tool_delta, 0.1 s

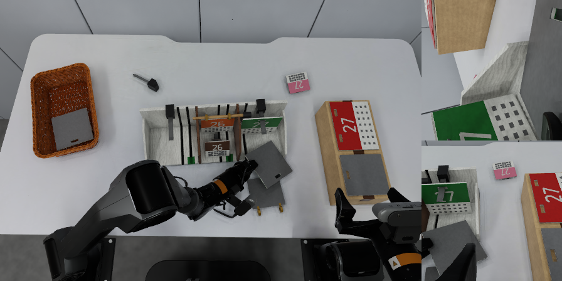R 312 586 117, -2 48 87, 100 1 1, 100. L 124 821 245, 74 37 56, -30 93 -22, 14. Camera 877, 1 93 37, 100 -1 0

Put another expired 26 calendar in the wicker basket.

R500500500500500500500 L500500500500500500499
